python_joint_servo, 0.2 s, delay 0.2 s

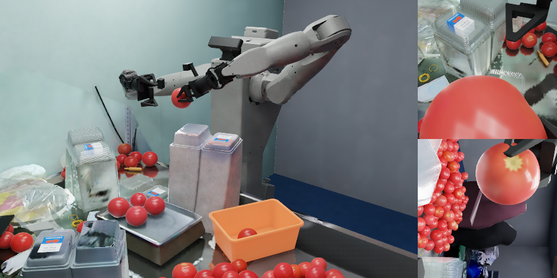R joints -53 -65 41 119 -12 28 34, 502 -90 500, 18 97 -14, 11 12 99, 89. L joints -19 135 27 -118 110 7 34, 499 61 514, 20 -83 -52, -97 -23 0, 64. Torso joints -306. Base. Head 0 54. Camera 1649 1140 913, -73 -60 -34, -63 77 0
right.servo_j([-0.930, -1.141, 0.711, 2.081, -0.203, 0.490, 0.590])
right.gripper.move(0.089)
left.servo_j([-0.339, 2.358, 0.468, -2.065, 1.924, 0.129, 0.598])
left.gripper.move(0.064)
torso.move(-0.306)
base.move(0.000, 0.000, 0.000)
head.move(0.000, 0.946)

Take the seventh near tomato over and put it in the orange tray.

right.servo_j([-0.914, -1.202, 0.691, 2.082, -0.241, 0.541, 0.585])
right.gripper.move(0.090)
left.servo_j([-0.243, 2.303, 0.385, -2.068, 1.890, 0.220, 0.643])
left.gripper.move(0.054)
